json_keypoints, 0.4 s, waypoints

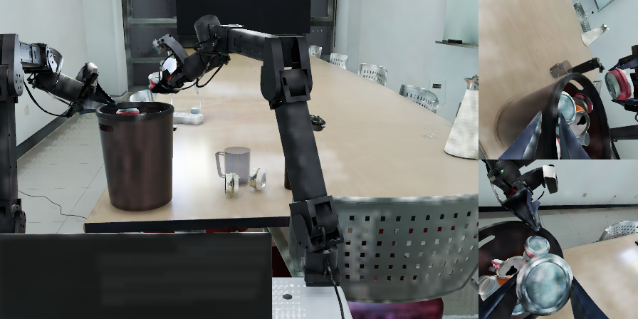R 430 49 298, 33 82 -47, 94 -29 16, 53. L 438 190 244, 37 -80 -46, -41 -59 70, 19. Camera -854 -151 488, 96 0 -29, 0 -100 -1
{"right": {"points": [389.9, -49.1, 354.6, 395.5, 59.3, 292.1, 463.9, 38.1, 303.4]}, "left": {"points": [393.3, 286.3, 299.7, 430.0, 178.4, 257.4, 445.7, 201.2, 230.5]}}

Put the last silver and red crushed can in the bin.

{"right": {"points": [412.5, 1.5, 327.7, 403.0, 107.0, 262.6, 467.3, 98.9, 273.1]}, "left": {"points": [392.7, 285.6, 300.1, 431.0, 179.3, 256.2, 444.6, 199.8, 231.9]}}
